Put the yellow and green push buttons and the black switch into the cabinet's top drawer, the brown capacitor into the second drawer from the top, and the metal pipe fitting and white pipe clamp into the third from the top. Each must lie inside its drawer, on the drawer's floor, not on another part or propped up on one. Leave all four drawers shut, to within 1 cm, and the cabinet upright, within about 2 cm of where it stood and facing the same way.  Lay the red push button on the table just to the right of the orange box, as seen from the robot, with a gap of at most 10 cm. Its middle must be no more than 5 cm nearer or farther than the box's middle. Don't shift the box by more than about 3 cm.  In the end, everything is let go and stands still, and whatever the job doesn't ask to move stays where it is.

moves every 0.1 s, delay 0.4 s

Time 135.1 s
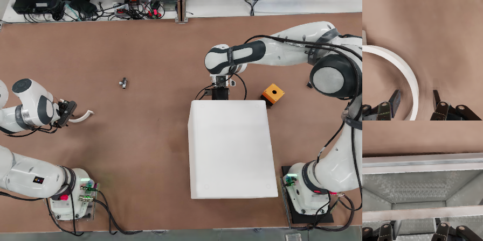C569 R542736333504550413600500504050e607621337 L350758350500600500467500406050e368594297

R500502501
R500502500
R500502507505500500512 L499500500500501500460
R500502515510500500512 L499500500500501500460
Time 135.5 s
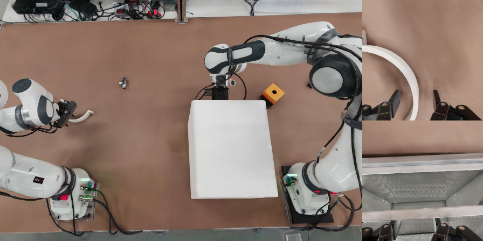C569 R542736333504550413600500504050e607621337 L351758350500600500467500406050e368594297

R500503522519500500511 L499500500500501500460
R500500500500500500500 L500500500
R500500500500500500500 L500500500500500500514
R502500495 L500500500500500500525
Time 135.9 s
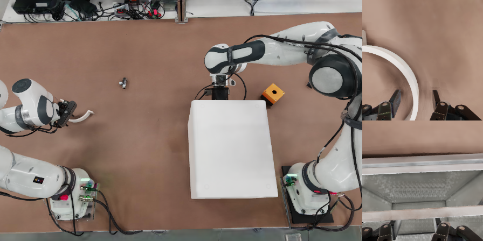C569 R541736334503550414600500504056e607621337 L351758350500600500467500406042e368594297

R502500496 L500500500500500500524
R502500496 L500500500500500500512
R502500496
R504501503507500500500 L500500500500500500466
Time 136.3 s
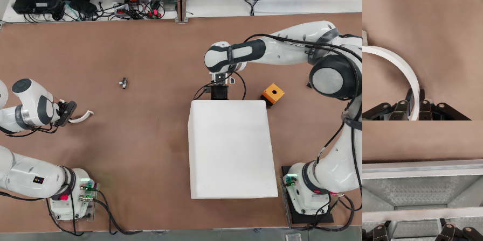C569 R540736336503553415600501503061e607621336 L351758350500600500466500406016e368594297

R505501510515500499500 L499500500500500500466
R506502517523500499500 L499500500500500500467
R507503521530499499500 L499500500500500500481
R508503523534499498500 L499500500500500500493
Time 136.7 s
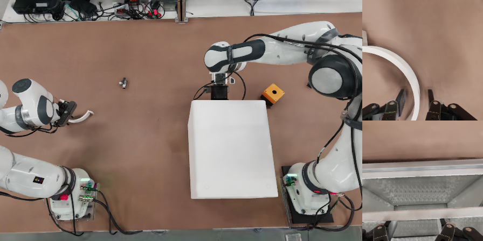C569 R540736336503552415600501503061e607621336 L351758350500600500466500406034e368594297

R509503522535499498500 L499500500500500500493
R510503525532500497500 L499500500500500500493
R512503528530501497500
R512502535526501497500
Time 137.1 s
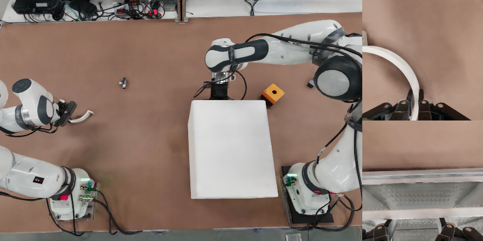C569 R539736341501565424600502503061e607616332 L351758350500600500466500406008e368594297

R512502541522501497500
R512502546519501497500
R512502548517501497500
R512501537513501497500
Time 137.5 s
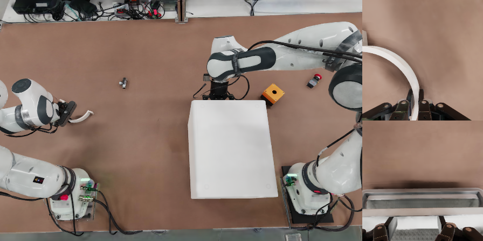C569 R538737348501582443600502504061e608608323 L350758350500600500466500406008e368594296

R511502537512501497500
R509502540512501497500
R507502534510500497500
R505502538510500497500
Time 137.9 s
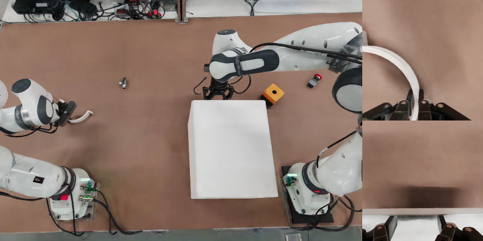C569 R538737361499592460600503504061e609607320 L350758350500600500466500406008e368594296

R504502543511500497500
R504502536509501497500
R503502537510501498500
R503502538510501498500
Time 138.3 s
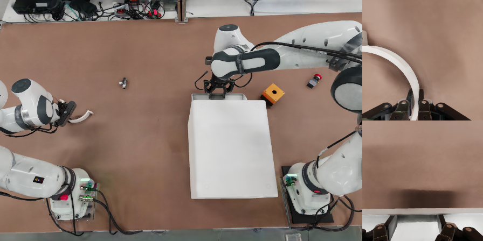C569 R539737373499595470600502504061e609607321 L350758350500600500466500406008e368594296

R503501536510501498500
R502500531509501498500
R502493523509501498500
R502486517509501498500
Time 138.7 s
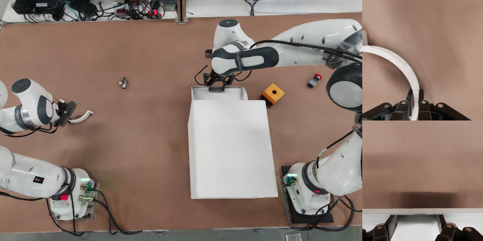C569 R539737382499597477600502504061e608608323 L350758350500600500466500406008e368594296

R509473513509502498500
R516460511509504498500
R531458511508506498500
R544459511507507498500
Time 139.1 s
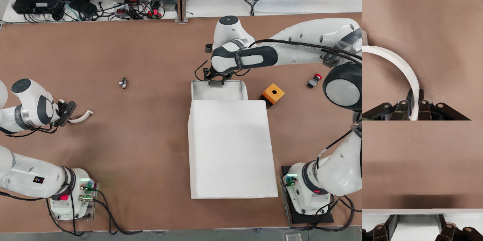C569 R539737392499599485600502505061e608610324 L350758350500600500466500406008e368594296

R551467505505508497500
R556478500503508497500
R558486498502509497500
R556491496502509498500
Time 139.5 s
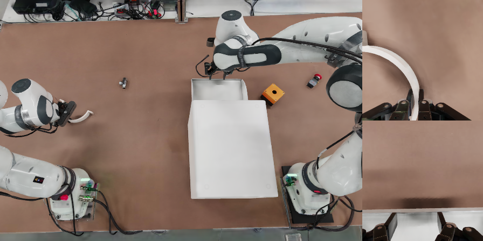C569 R540733396498600491600502502061e609608323 L350758350500600500466500406008e368594296

R556493496502509499500
R555494494502509499500
R553493493502508500500
R553493491502508500500
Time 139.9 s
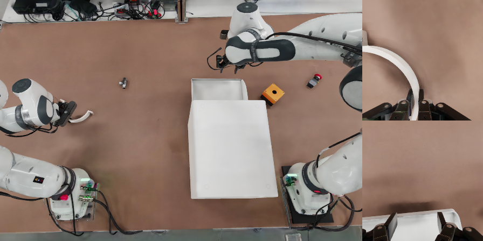C569 R555727402500600494600500493061e614603318 L351758350500600500466500406008e368594296

R552492489502508500500
R551492487502508501500
R551493486502508501500
R551493486501508501500
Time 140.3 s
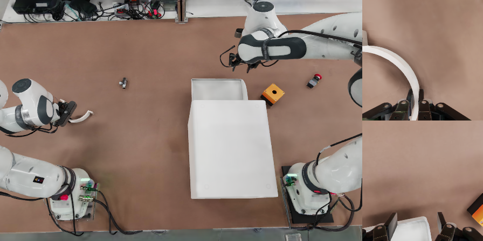C569 R570728404501600495599498484061e618601317 L351758350500600500466500406008e368594296

R550494485501507501500
R549494486501507501500
R549494486502508502500
R547494486502508502500
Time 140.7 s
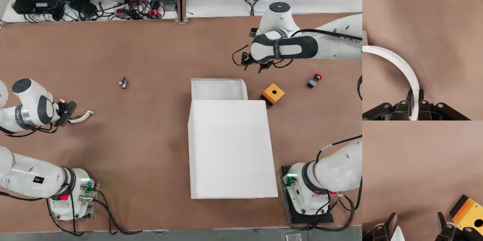C569 R585729405502600496597497476061e622599314 L351758350500600500466500406008e368594296

R548494485502508501500
R548494485502508501500
R546494485502508501500
R547494486502507501500
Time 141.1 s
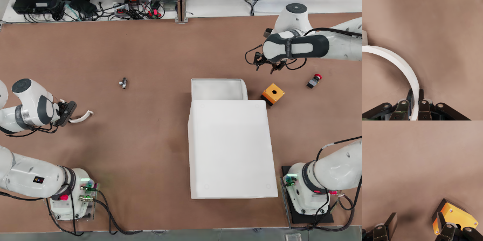C569 R600730405502600495595497468061e626598313 L351758350500600500466500406008e368594296

R547494486502507501500
R546494486502507501500
R545494486502508502500
R545495486502508502500
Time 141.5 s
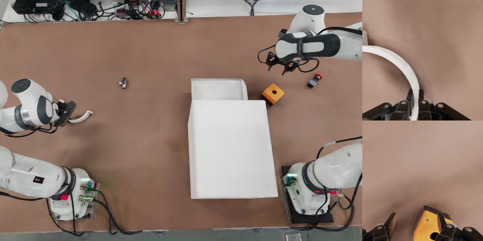C569 R615731404502600496591497460061e629597311 L350758350500600500467500406008e368594296

R544495487502508502500
R544495487502508501500
R544495487502508501500
R542496488502507501500
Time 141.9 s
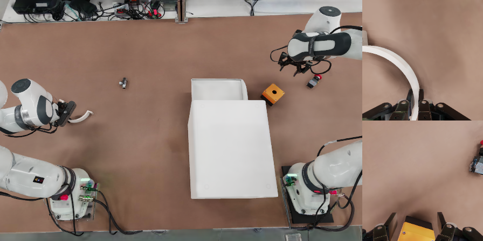C569 R630732404502600496588497452061e632597311 L350758350500600500467500406008e368594296

R542497489502507501500
R542498489502508501500
R539499490502507502500
R528500492501505502500
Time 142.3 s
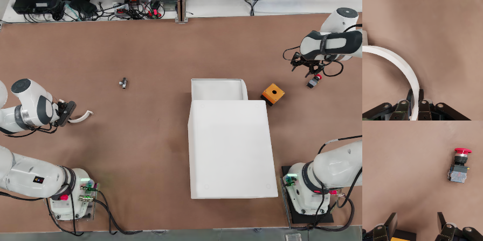C569 R643733404502600497584497446061e635597311 L350758350500600500467500406008e368594296

R523501493501504502500
R519502495501504501500
R517502497501504501500
R516501498501503501500
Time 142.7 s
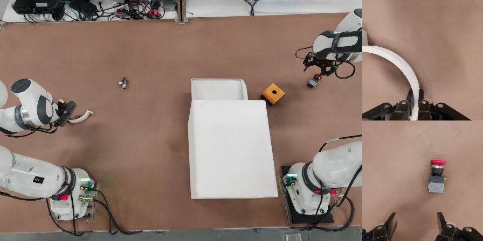C569 R657733403502600497579497439061e638596311 L350758350500600500467500406008e368594296

R514501498501503501500
R512500499
R510500499
R509500499501502501500
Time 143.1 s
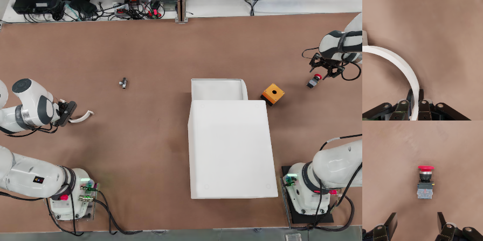C569 R665734401502600498576497435061e640597311 L351758350500600500466500406008e368594296

R509500499
R508500499
R506499499
R503499499
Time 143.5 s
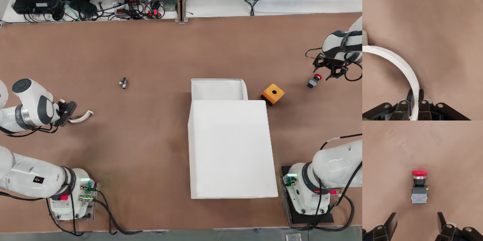C569 R669734401502600498575497434061e641597312 L351758350500600500466500406008e368594296

hold
hold
hold
hold
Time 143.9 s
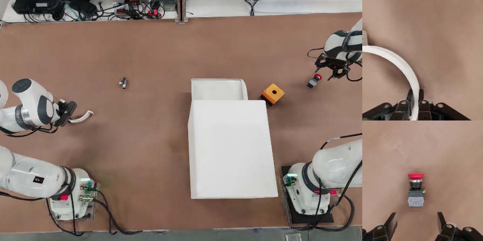C569 R672734401502600498574497433061e641597313 L351758350500600500466500406008e368594296

R499499499
R498499499
R497499499
R496499499
